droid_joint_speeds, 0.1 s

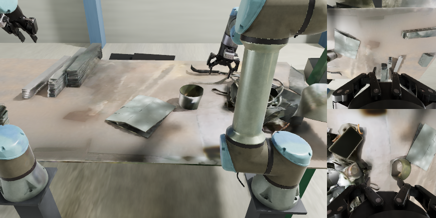R joints 85 -81 105 -119 -81 3, 554 -311 182, 9 16 -98, 11 98 17, 87. L joints 72 -126 113 -104 -83 -15, 375 489 419, 46 -2 -89, 1 100 -1, 45. Camera -555 -77 729, 83 3 -56, 4 -100 0

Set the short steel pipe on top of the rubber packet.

[0.29, 0.34, -0.07, -0.15, -0.07, 0.31, 0.00, 0.00, 0.00, 0.00, 0.00, 0.00, 0.00, 0.49]
